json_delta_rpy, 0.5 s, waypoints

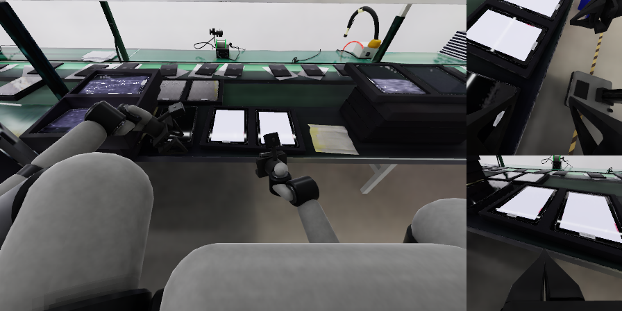R 513 -44 29, 87 27 -41, 30 -95 0, 0. L 522 235 87, 21 -61 -77, -95 -32 0, 89. Base. Camera 65 61 499, 69 0 -72, 0 -100 1

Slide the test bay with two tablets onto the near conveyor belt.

{"left": {"position": {"x": -0.6, "y": -6.7, "z": -1.7}, "rotation": {"roll": -0.7, "pitch": 0.1, "yaw": -0.6}}, "base": {"forward": -0.1, "left": 0.0, "turn_left": 0.0}}
